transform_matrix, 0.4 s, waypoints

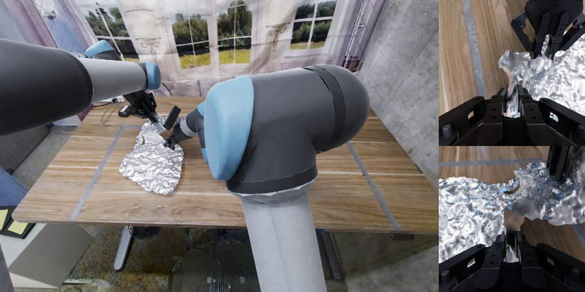R 611 242 56, 21 66 -73, 97 -21 9, 12. L 679 297 132, -1 -38 -92, -97 22 -8, 10. Camera 31 22 658, 68 1 -73, 1 -100 0
right matrix: 0.094 0.974 0.206 0.611 0.725 -0.209 0.656 0.242 0.682 0.088 -0.726 0.056; gripper: 0.012
left matrix: -0.234 -0.972 -0.012 0.679 -0.897 0.221 -0.383 0.297 0.375 -0.079 -0.924 0.132; gripper: 0.010

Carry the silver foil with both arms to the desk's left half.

right matrix: 0.098 0.975 0.200 0.610 0.725 -0.207 0.656 0.245 0.681 0.080 -0.728 0.049; gripper: 0.000
left matrix: -0.234 -0.972 -0.012 0.678 -0.898 0.221 -0.381 0.301 0.373 -0.079 -0.924 0.124; gripper: 0.000
